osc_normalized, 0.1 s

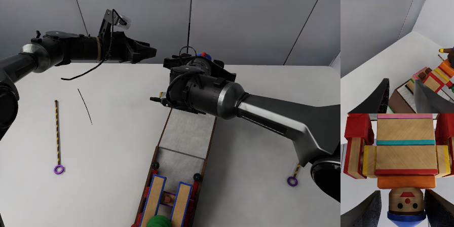R 431 -73 227, 81 -24 -53, 30 96 2, 48. L 495 71 221, 40 -84 -36, -77 -52 36, 26. Camera -35 5 665, 58 1 -81, 1 -100 0

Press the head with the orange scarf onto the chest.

[0.016, 0.006, 0.104, 0.014, -0.040, 0.008, -0.37, 0.000, 0.000, 0.000, 0.000, 0.000, 0.000, 0.44]
